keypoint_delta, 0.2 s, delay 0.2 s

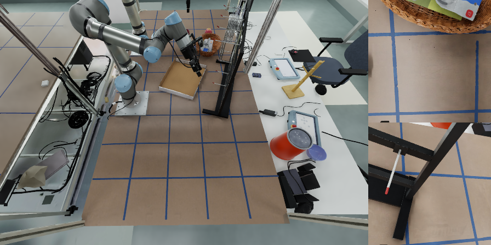R 91 623 680, 51 79 -35, -10 -35 -93, 88. L 26 643 1484, 0 100 0, 1 0 -100, 87. Camera 997, -1 87 48, 100 1 0

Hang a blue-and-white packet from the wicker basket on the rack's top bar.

R472501419408526547431562536 L500500500
